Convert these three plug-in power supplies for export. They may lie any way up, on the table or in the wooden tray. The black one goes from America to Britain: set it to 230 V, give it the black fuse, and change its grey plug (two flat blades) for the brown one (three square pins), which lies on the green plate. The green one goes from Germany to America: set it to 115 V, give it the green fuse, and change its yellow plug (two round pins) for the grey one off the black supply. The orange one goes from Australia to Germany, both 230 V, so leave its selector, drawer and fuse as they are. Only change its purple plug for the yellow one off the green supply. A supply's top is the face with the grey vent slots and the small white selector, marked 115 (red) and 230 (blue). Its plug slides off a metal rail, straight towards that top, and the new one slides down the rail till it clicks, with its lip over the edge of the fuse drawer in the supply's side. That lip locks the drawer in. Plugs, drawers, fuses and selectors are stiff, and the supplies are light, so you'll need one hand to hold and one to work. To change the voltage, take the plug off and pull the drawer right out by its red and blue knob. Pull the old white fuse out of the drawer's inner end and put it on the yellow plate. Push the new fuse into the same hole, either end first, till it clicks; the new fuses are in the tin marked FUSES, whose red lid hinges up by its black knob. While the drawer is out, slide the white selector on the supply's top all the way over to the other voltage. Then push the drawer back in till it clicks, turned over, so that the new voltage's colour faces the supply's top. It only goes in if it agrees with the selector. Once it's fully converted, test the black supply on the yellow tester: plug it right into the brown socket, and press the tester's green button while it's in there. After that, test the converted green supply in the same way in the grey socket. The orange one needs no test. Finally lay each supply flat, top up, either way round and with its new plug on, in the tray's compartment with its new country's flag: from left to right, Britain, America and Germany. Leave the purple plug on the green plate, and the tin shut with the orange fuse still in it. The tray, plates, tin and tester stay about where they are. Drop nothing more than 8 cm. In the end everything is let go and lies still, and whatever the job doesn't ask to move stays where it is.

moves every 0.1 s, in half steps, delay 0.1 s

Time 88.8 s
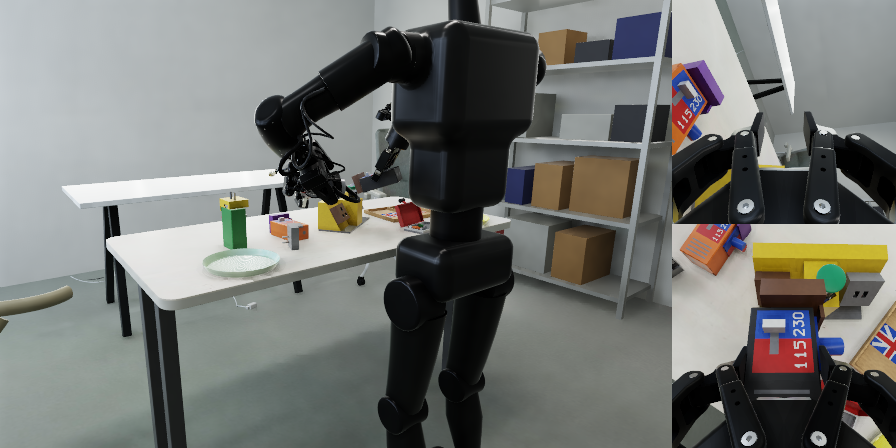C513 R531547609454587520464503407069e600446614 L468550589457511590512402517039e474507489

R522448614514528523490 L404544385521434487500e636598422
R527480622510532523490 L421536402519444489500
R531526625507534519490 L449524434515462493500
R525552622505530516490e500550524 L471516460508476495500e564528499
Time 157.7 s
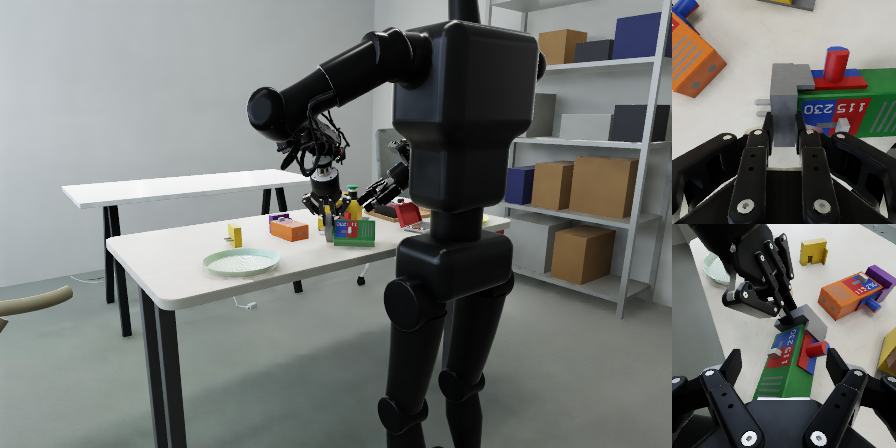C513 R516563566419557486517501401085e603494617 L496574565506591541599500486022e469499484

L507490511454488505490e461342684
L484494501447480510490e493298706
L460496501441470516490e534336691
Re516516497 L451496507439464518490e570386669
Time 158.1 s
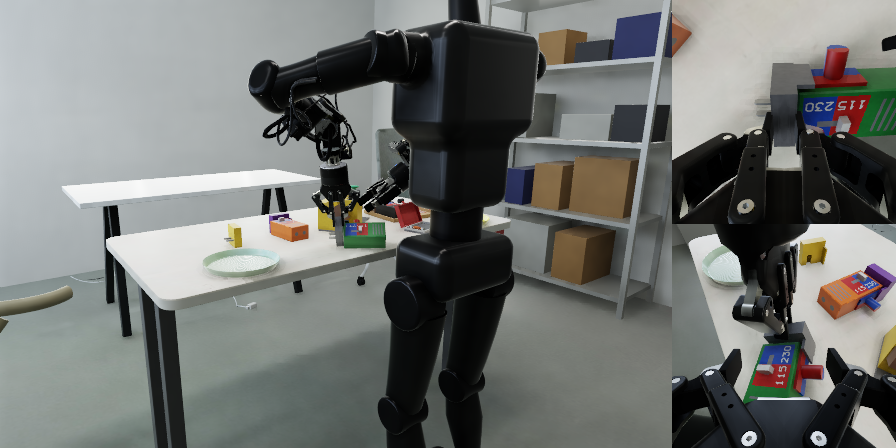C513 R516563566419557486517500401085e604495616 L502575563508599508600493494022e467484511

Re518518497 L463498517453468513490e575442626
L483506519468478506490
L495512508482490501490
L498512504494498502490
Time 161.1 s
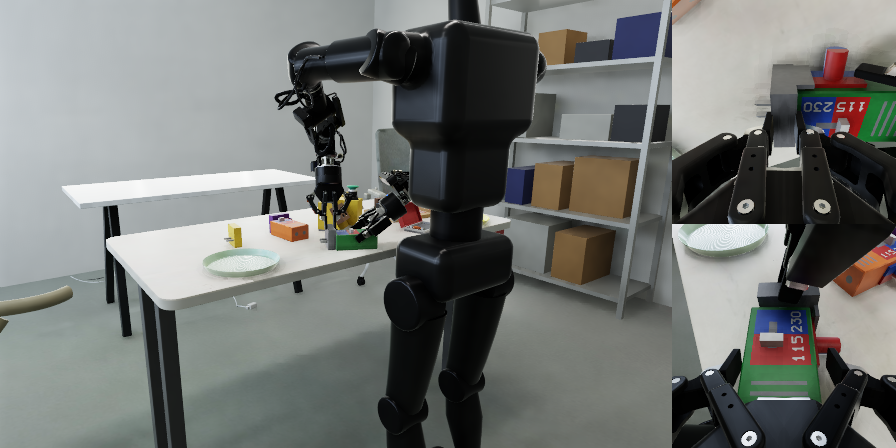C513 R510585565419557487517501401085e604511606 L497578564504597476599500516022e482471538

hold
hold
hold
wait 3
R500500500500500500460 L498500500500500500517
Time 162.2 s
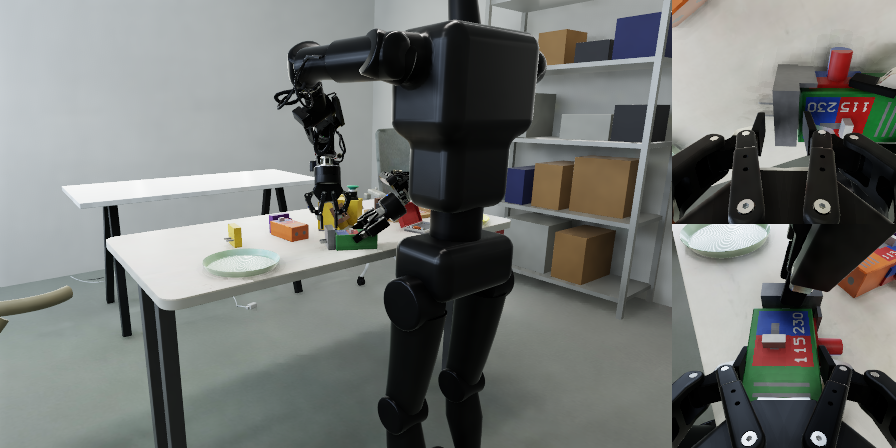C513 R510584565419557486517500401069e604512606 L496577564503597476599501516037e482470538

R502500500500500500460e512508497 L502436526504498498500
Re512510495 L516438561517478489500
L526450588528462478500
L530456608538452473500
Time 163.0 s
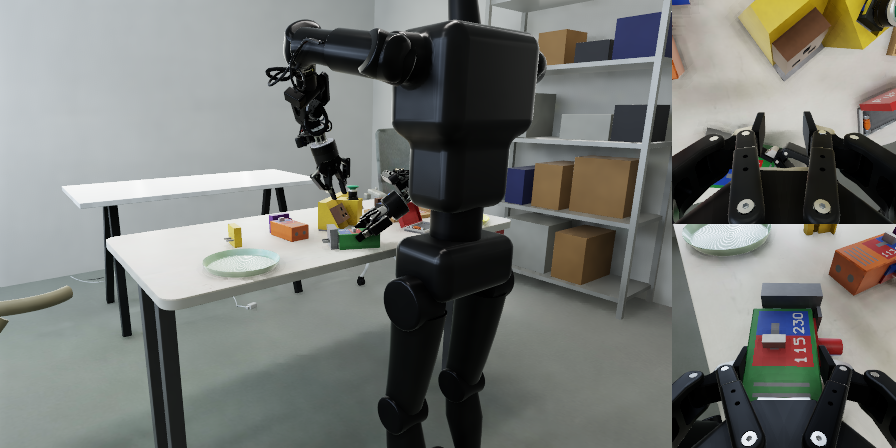C513 R513582565420558486517500401069e607510608 L504559597531592523574462555037e480460535

R577414542510502479490 L540460609540446467500
R579414570510506477490e573426549 L537466597534452468500
R576422590510512475490e576428537 L538468589532458470500
R566434613508522476490 L532480560522472479500
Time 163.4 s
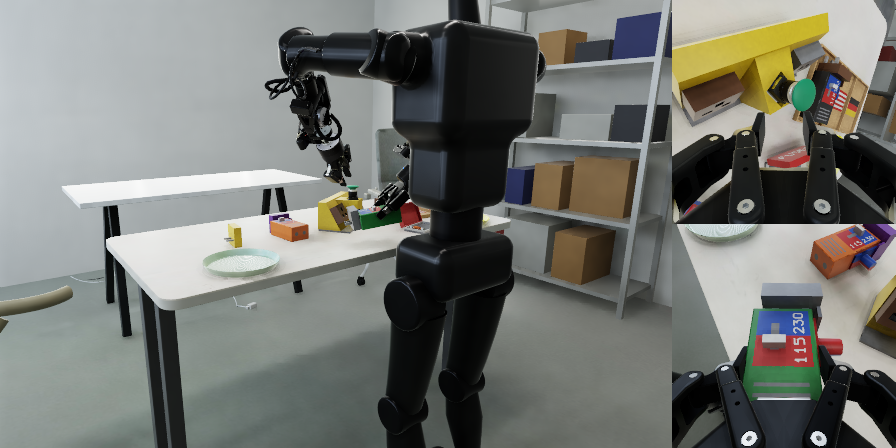C513 R529569575431572492514502401069e618498617 L509551620532573561539432562037e477465533

R553438622505524480490 L530488534513484487500
R546446636507528482490 L517492517507492492500
R540448637505530484490 L516496503
R532456641503530488490 L510496501
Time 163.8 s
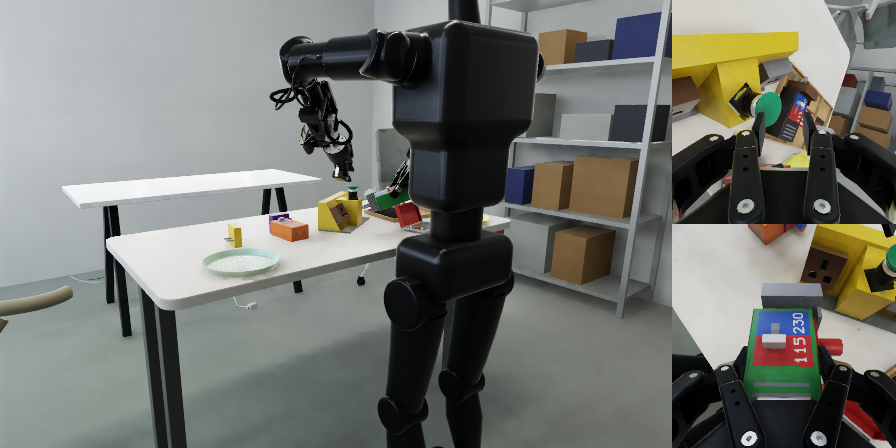C513 R542559598445583505496503400069e630483621 L512549627529565570527424560037e478469534

R523462650503530492490 L510496501
R514474647498532496490 L510496501
R504480643496532502490 L510496501
R494498610498524502490 L508496501
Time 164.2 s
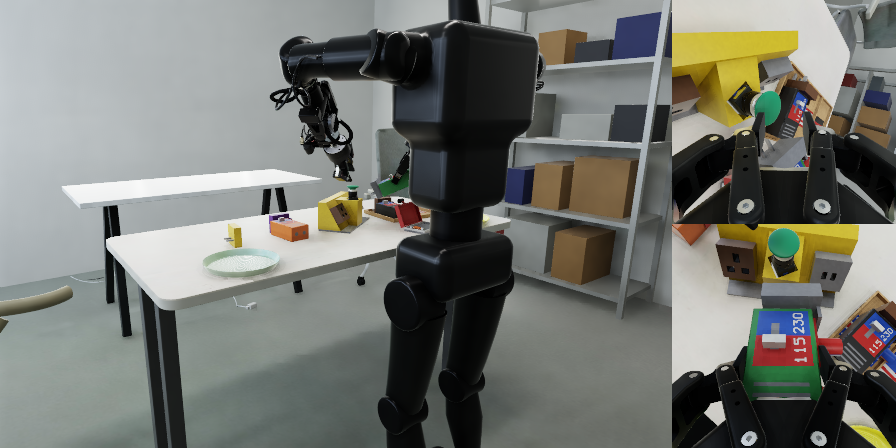C513 R547554626452587513475502403069e636474621 L513549627530565570526424560037e478469534

R488512583500516502490 L504498500
R477530542498506502490
R474544524
R475542508
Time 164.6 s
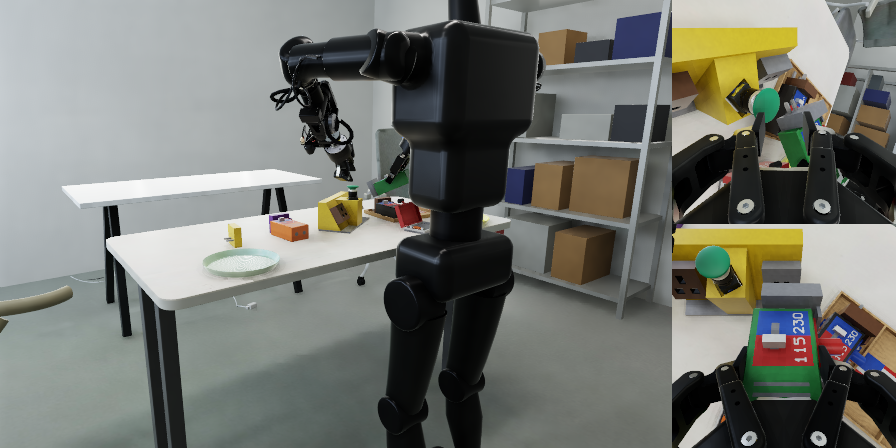C513 R545558641453587517465500406069e633476622 L513549627530565570526424559037e478469534

R478536504
R486518503
R494504500
R496498504
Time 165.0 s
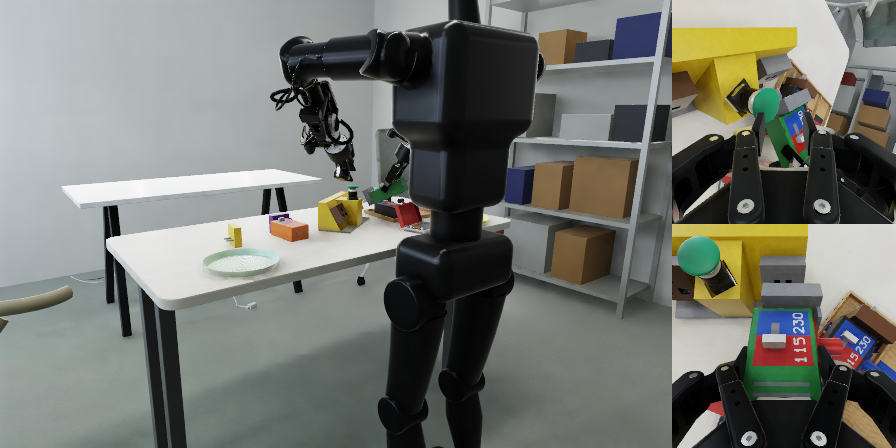C513 R542564642454587517466500406069e628480622 L513549627530565570526424559037e478469534

R496498504
R496498502
R496496500
R496496502
R496498502
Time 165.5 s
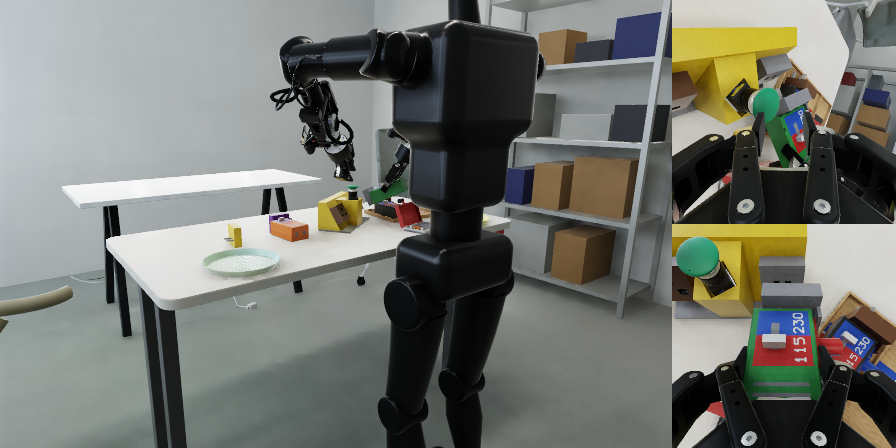C513 R542564642454587517466500406069e628480622 L513549627530565570526424559037e478469534

hold
hold
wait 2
R494502504 L504510506500500500462
R486506505 L505520512500500500462
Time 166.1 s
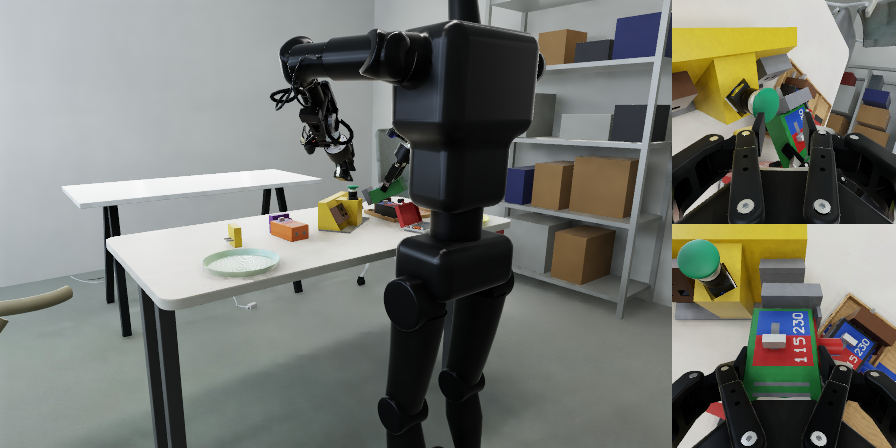C513 R542564643453587517466500406069e628480622 L513549627530565570526424559031e478470534

R481508507 L505524512500500500476
R482508505 L505524510
R484508505 L502516504
R486508505 L500508500
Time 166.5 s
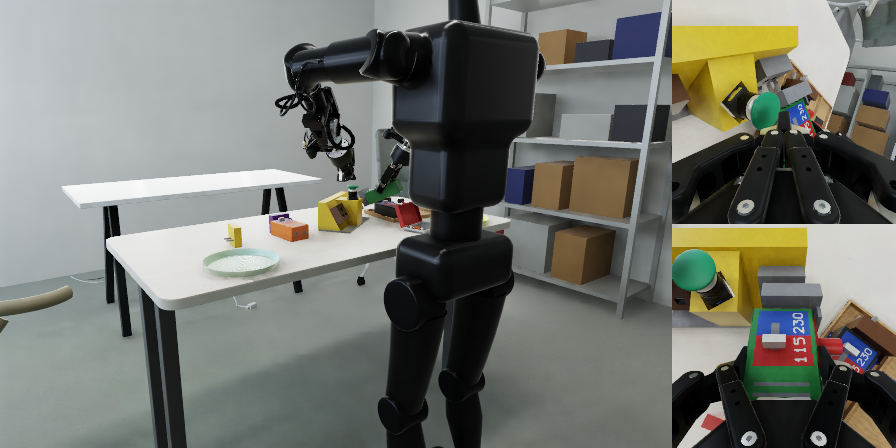C513 R538565644453587517465500406069e625482622 L515552630530564570526423559000e480473536

R492504503 L496504498
L498504498
L496504498
L496504498
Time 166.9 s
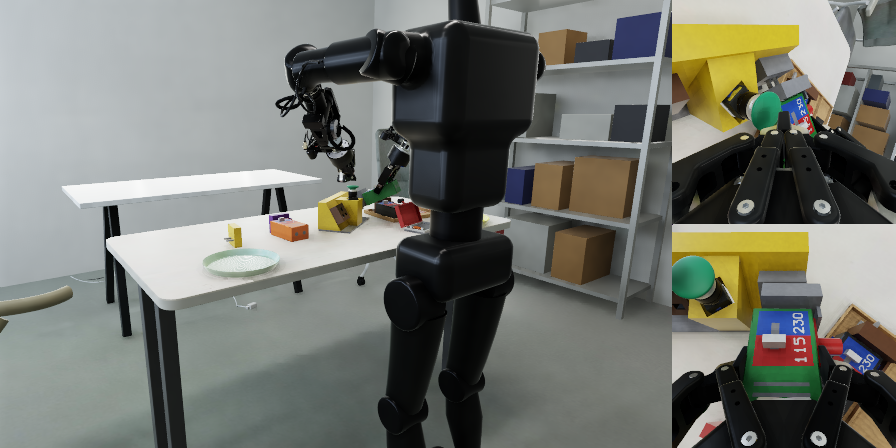C513 R536566644453587517466500406069e623482622 L515552630531564570526423559000e481473537

L498504498
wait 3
R494504502
R488508503
R486510505
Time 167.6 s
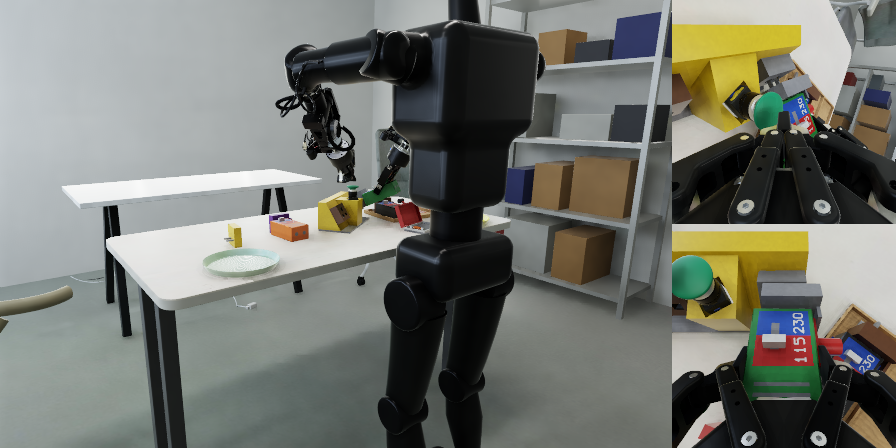C513 R536566645453587517466500406069e622483622 L515553630530564570526424559000e481474537

R486510505
R490506503 L500510500
R496502500 L500520500
L502526500
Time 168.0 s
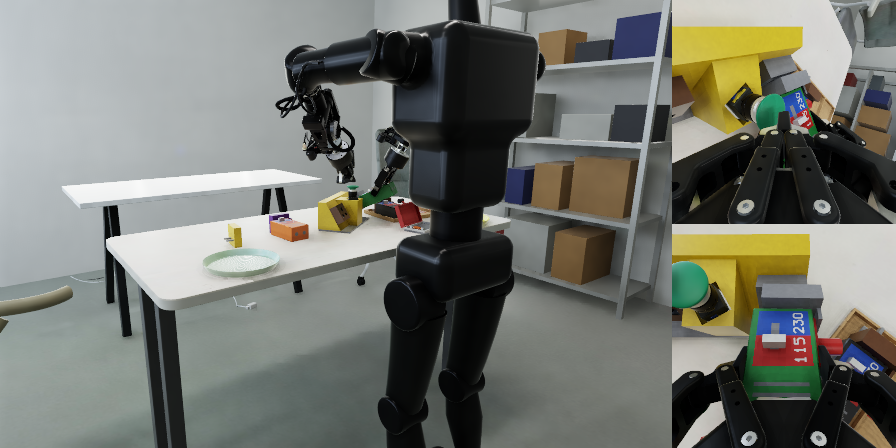C513 R534568645453587517466500406069e619484622 L514554630530565570526424559000e481474537

L502528500
L502526500
L502532494
L503526492
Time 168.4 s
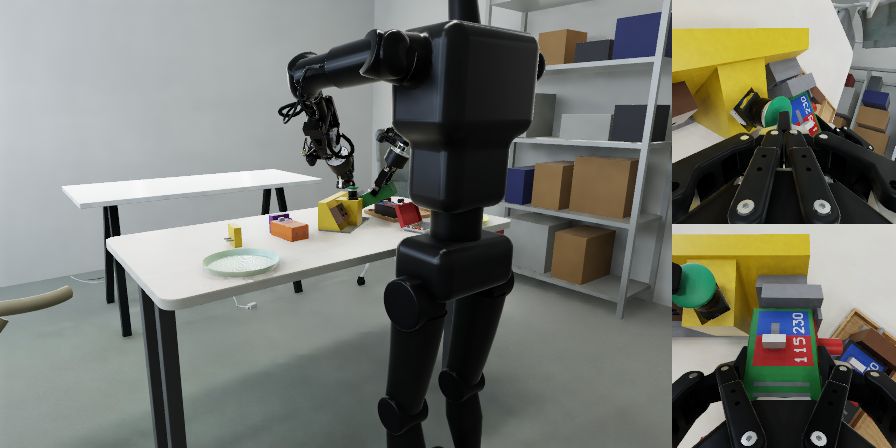C513 R534568645453587517466500406069e619484622 L514557631530563572525422557000e482478537

L503526486494500502500e498516496
L503524484494502502500
L501524484494500502500
L501524484492500501500
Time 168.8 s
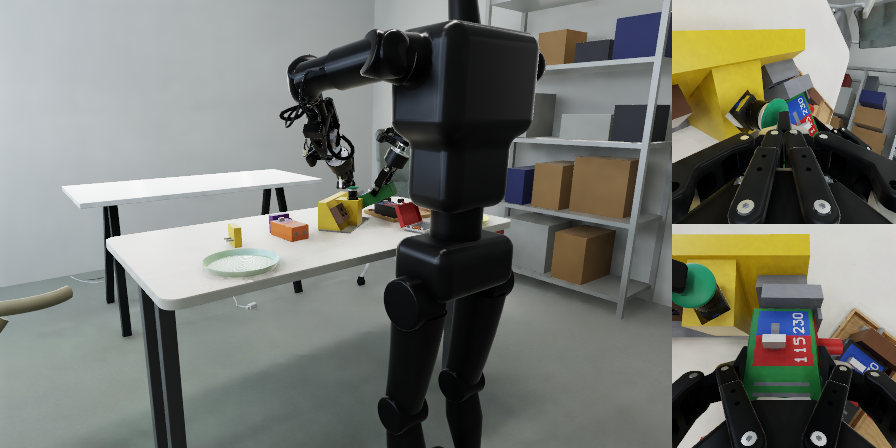C513 R534568645453587517466500406069e619484622 L514557632530562572525422556000e482479537

L501524484492502501500
L501524484494502502500
L501524484494500502500
L501524484494500502500
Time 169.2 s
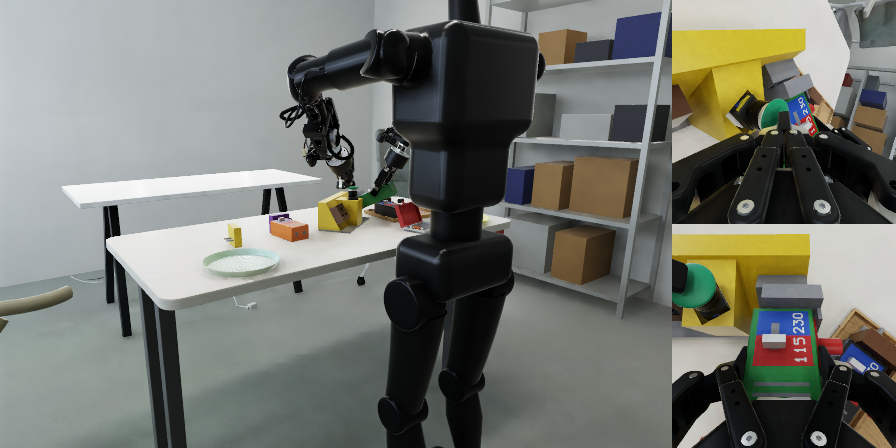C513 R534568645453587517466500406069e619484622 L514557632531562572526422557000e482479537

L501524484494500502500
L501524484492500501500
L501524484492502501500
L501524484494502502500
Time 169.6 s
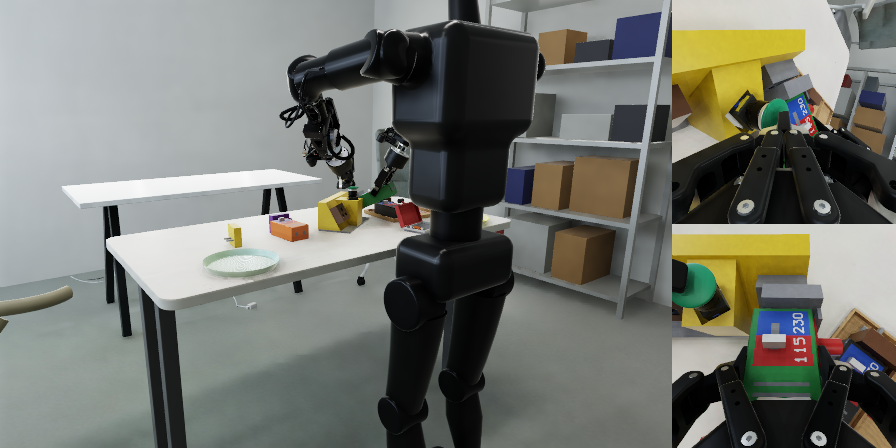C513 R534568645453587517466500406069e619484622 L514557632530562572525422557000e482479537

L501524484494500502500
L501524484494500502500
L501524484494500502500
L501524484492502501500
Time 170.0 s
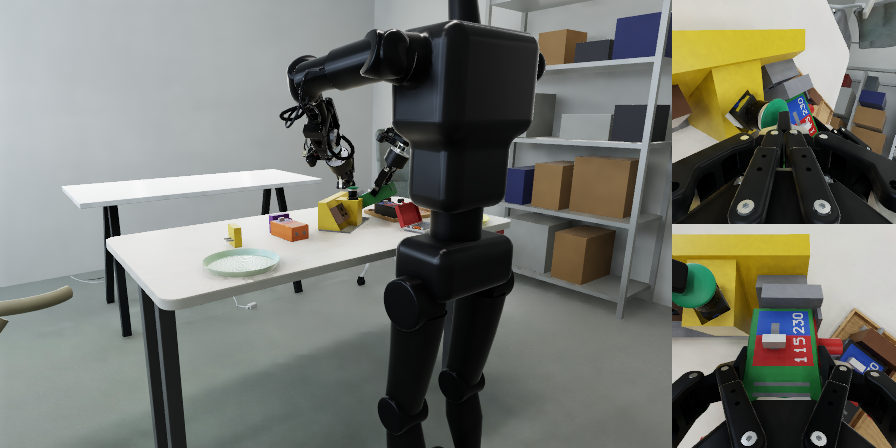C513 R534568645453587517466500406069e619484622 L514557632530562572525421556000e482479537

L499500480492502501540
L498474476494500502540
L484462471492502505540
L472462468487506509540
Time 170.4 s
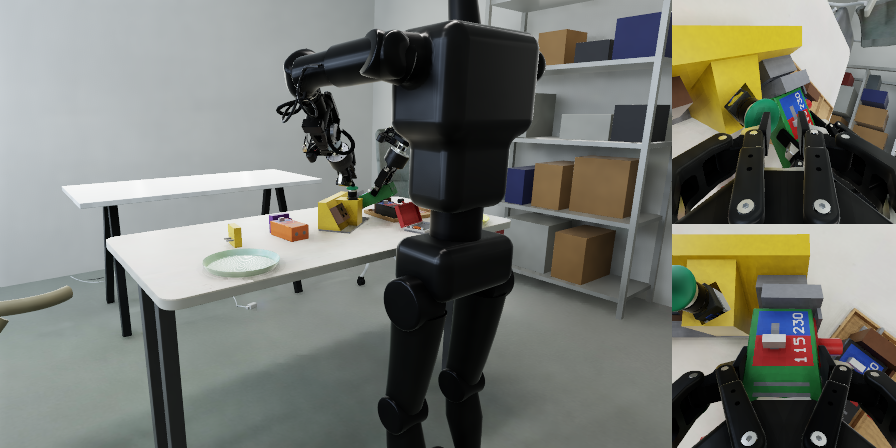C513 R534568645453587517466500406069e619484622 L514554629530564570527424559034e480475536

R510494495 L441488456478512521540
R523486492 L414520442470518530531
R543478489500502502490 L391542430465522538515
R553472486 L387544428463524539505
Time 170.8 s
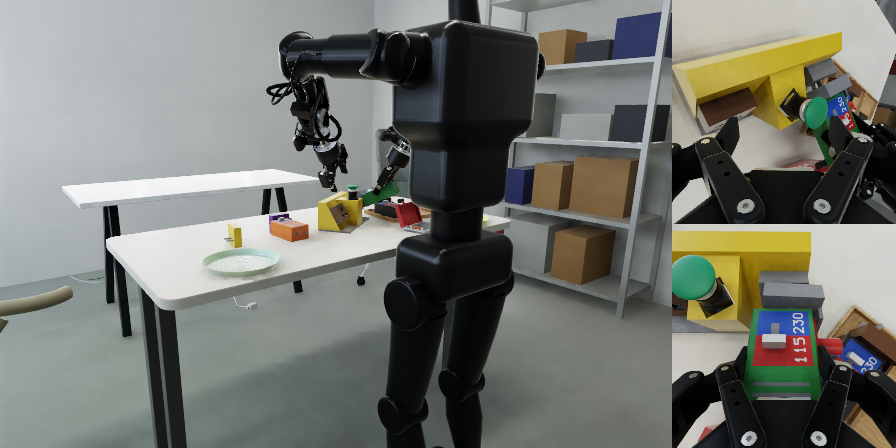C513 R537566644453587517466500406069e623482622 L501556617525581552545442568083e478467533

R567466521503514514490 L385546426461524539500
R574460557504524528490 L389548426461526539500
R594476591510538531490 L403544433463522537500
R597488601514544533490 L414542438468520532500
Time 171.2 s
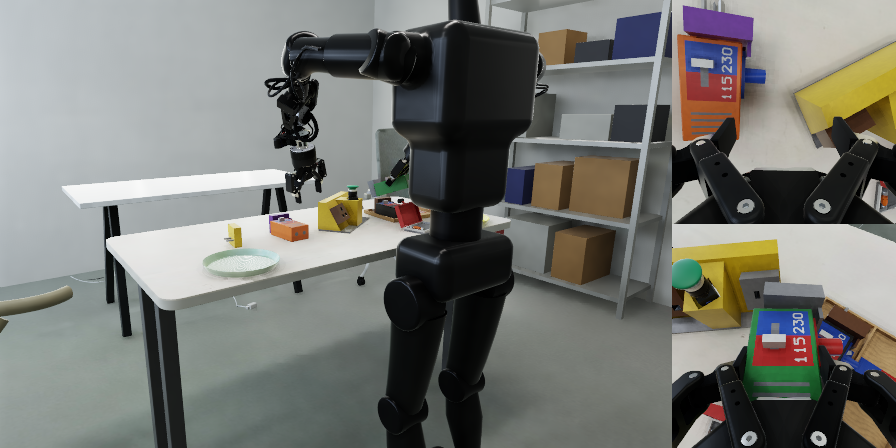C513 R549559651443578526455497411069e639479620 L477566600506597523570479569085e480466536

R593518595516552523490 L445530460478516521500
R590544591521560514490 L466520475485508513500
R568554565517552509490 L489508491494504506500
R549556544512540507490
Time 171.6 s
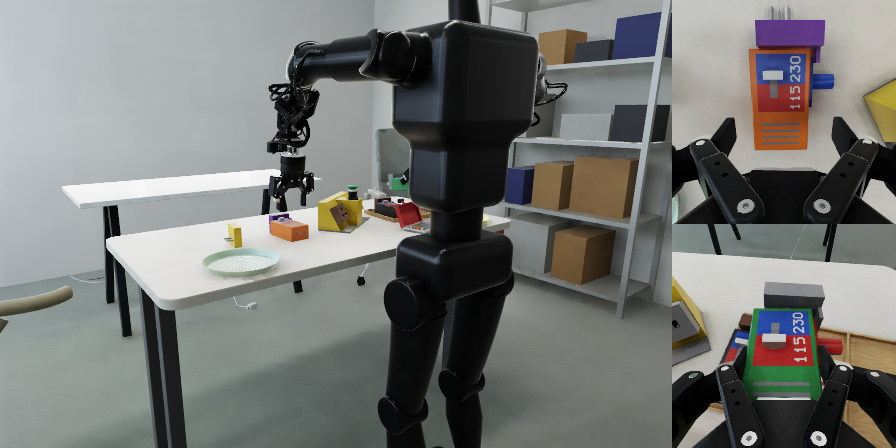C513 R567562671448563558425499434069e648484615 L466571592494599508577500564085e483470539

R528550528508526505490
R517546517506516502490 Le511492509
R508542507502508500490 Le511490511
R506542502
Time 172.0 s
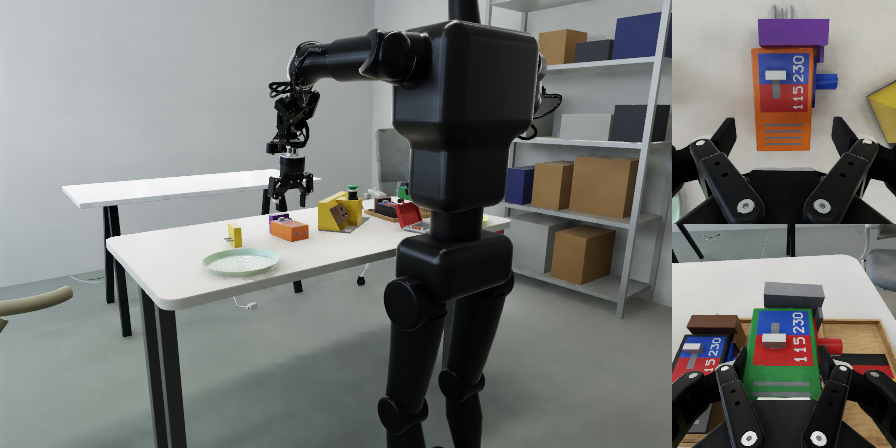C513 R573572677458557570414500448069e644493614 L466572592493599508577500564085e483470539

R502540502
R502540500
R500536498
R500532498
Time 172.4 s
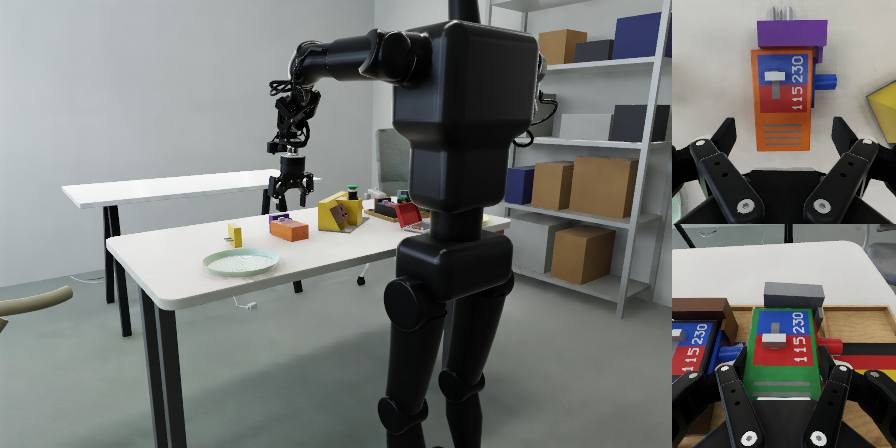C513 R573580677458558570414500449069e641498613 L466572592493599508577500563085e484469540

R500518500
R502506500
hold
hold
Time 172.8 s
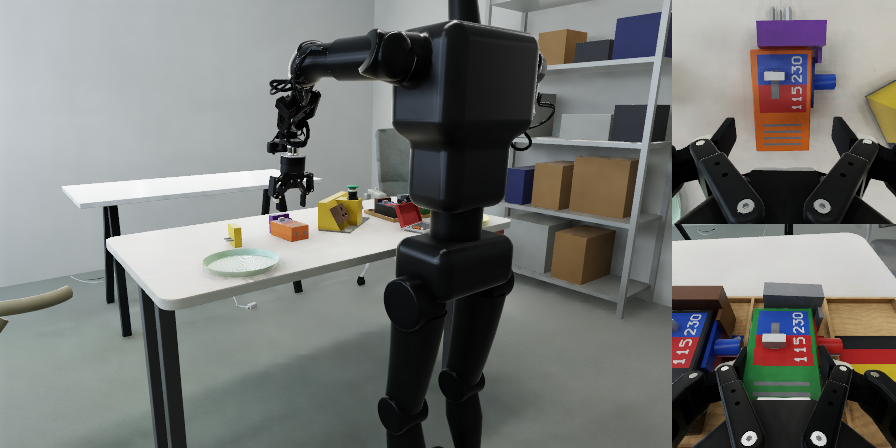C513 R573583677459558570414500449069e640500612 L466572592493599508577500563085e484469540

R502500500502500502514
R502500500502500502510
R507478492500500500508
R509458485
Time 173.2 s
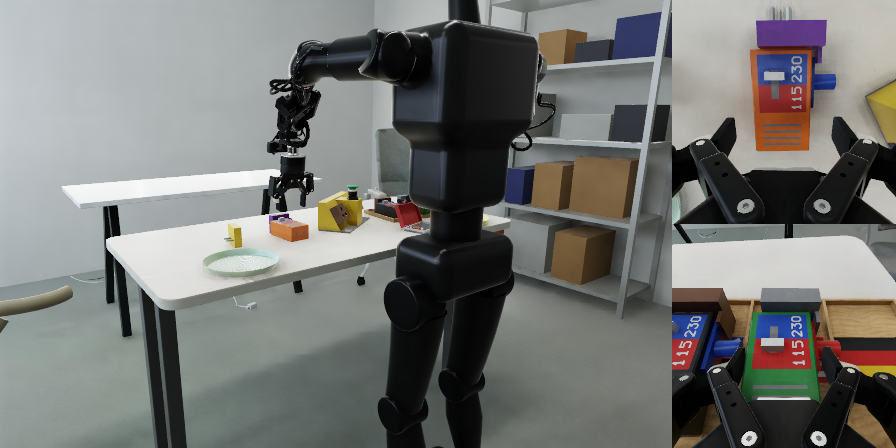C513 R573582677458557571414500449078e641499612 L466572592493599508577500563085e484469540

R510432477496500496500
R509422465492498493500
R484428443477490482500
R467448423462484469500
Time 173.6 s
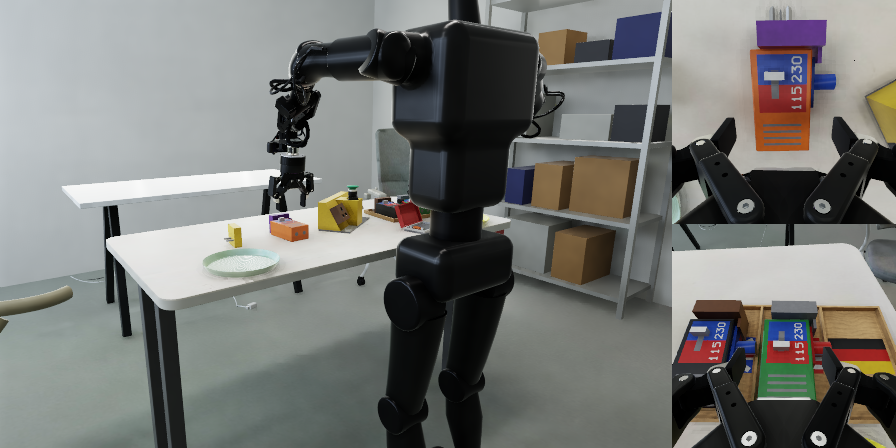C513 R574570669461565566415502448078e646489614 L466572592493599508577500563085e484469540

R444446416458480465500
R442450412455480463500
R432460407453478463500
R440466415455476459500e352398525
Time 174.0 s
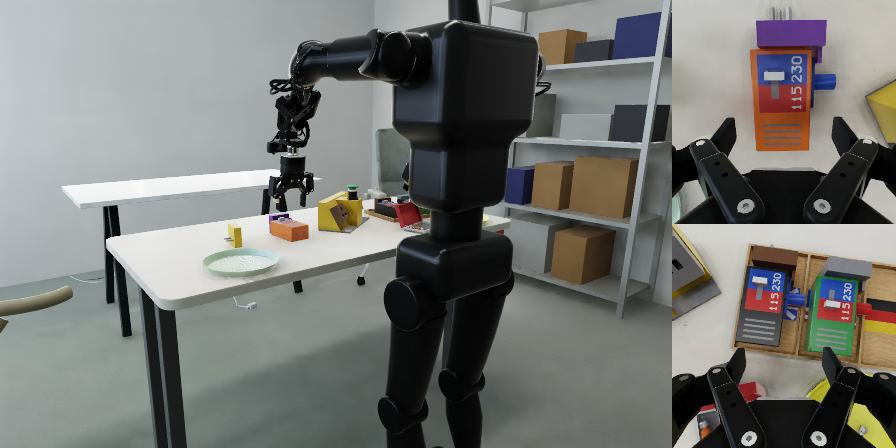C513 R566564649477592532423503436078e636476620 L466572592493599508577500563085e484469540

R441472428462478465500
R449486434466482468500
R465498451476488476500
R476500474487492485500
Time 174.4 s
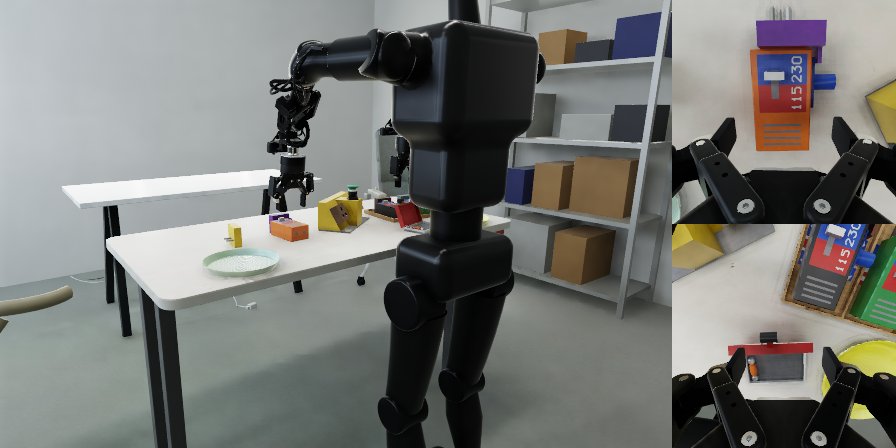C513 R557560633499600501433500426078e611464622 L466572592493599508577500563085e484469540

R493502489492498493500e463490489
R496502498e484490495
hold
hold
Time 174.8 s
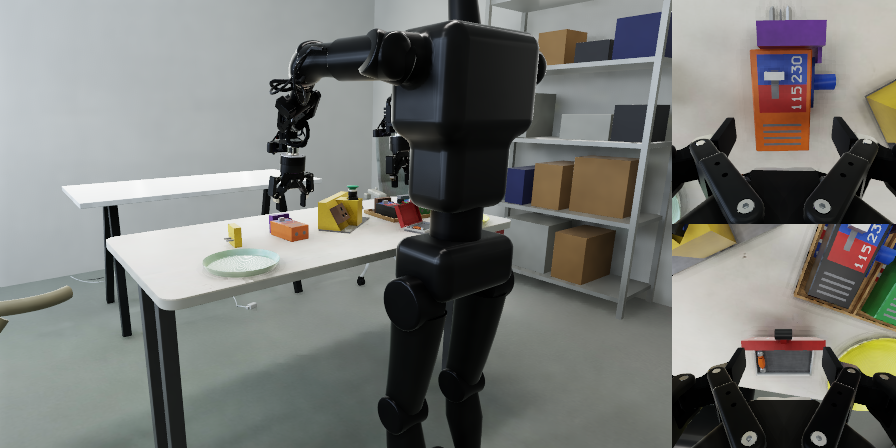C513 R555560630504600496435500424078e603462620 L466572592493599508577500563085e484469540

hold
R500518500500500500468 L498524502
R502534498500500500468 L496546504
R502544494500500498478 L496558500
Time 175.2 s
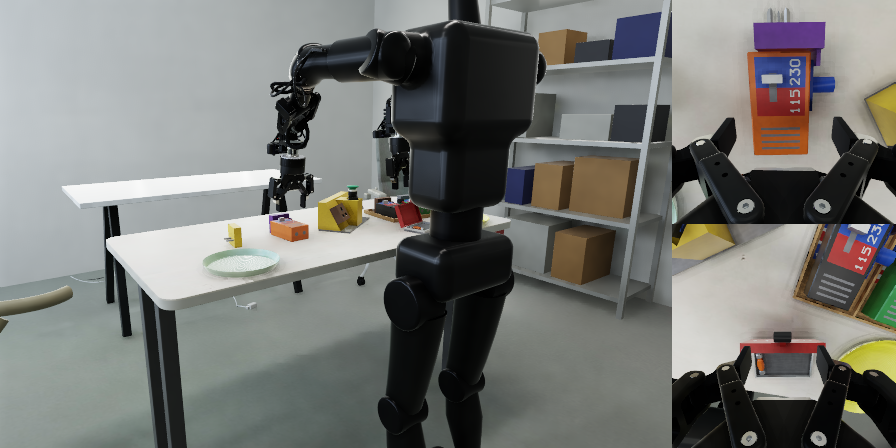C513 R555562631504600497435500424060e602463620 L466574593493599509578500563085e485472540

R502544494500500500494e474510492 L496558500
R502538496e472500492 L496550500
R506530504 L498544500
R500516502 L498526500
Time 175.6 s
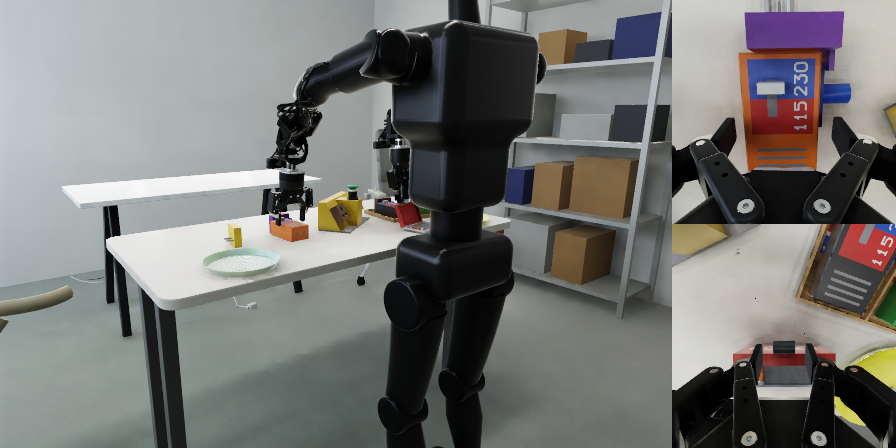C513 R555570630503600497435500424046e599465619 L465584593494599508578500563085e488483541

R502508498 L500510498
hold
L496500500
L496500500
L496500500
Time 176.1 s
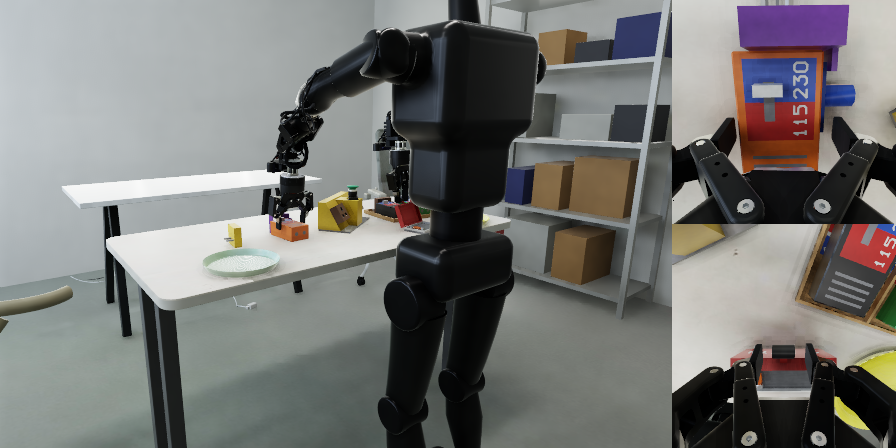C513 R555571630504600497435500424046e599466619 L466586593494599508578500563085e489487542

hold
hold
hold
hold
R500500500500500500460 L500500500500500500460
